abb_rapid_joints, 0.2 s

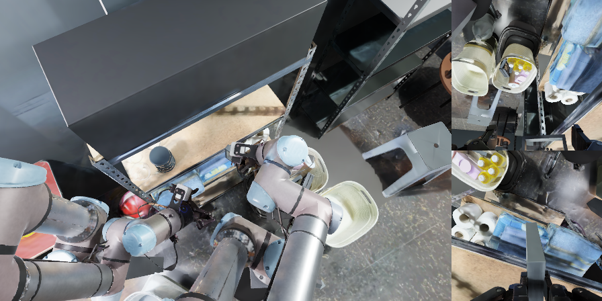R joints 59 -122 147 -120 -65 -79, 338 -221 142, 28 33 -90, -76 65 0, 20. L joints -11 -83 160 -200 -56 -41, 209 -87 92, 47 -56 -69, 77 64 0, 88. Camera 14 -145 1057, 36 -2 -93, -5 -100 0
T_ROB_R: MoveAbsJ [59.2,-122.1,147.5,-119.6,-65.0,-79.2], vmax, fine, tool0;
T_ROB_R: g_MoveTo 20.2;
T_ROB_L: MoveAbsJ [-11.4,-82.9,160.0,-199.6,-55.8,-40.6], vmax, fine, tool0;
T_ROB_L: g_MoveTo 87.6;

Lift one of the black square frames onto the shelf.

T_ROB_R: MoveAbsJ [64.5,-117.0,146.5,-126.6,-65.6,-72.3], vmax, fine, tool0;
T_ROB_R: g_MoveTo 0.3;
T_ROB_L: g_MoveTo 87.4;
